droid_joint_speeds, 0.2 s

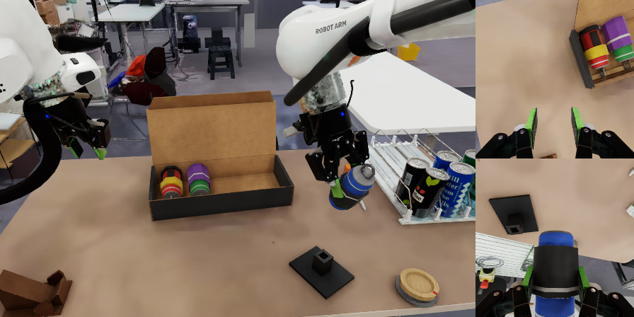R joints 6 2 24 -112 -4 85 6, 376 -213 169, -39 -29 -88, 44 -89 10, 58. L joints -50 -30 36 -142 26 136 -17, 490 315 207, 36 -8 -93, -22 -98 0, 45. Camera -149 53 564, 85 -7 -52, -8 -100 0

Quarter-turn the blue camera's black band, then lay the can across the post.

[0.03, 0.00, 0.02, 0.07, 0.01, 0.37, 0.19, 0.32, -0.10, 0.34, 0.26, 0.30, -0.20, 0.01, 0.18, 0.47]
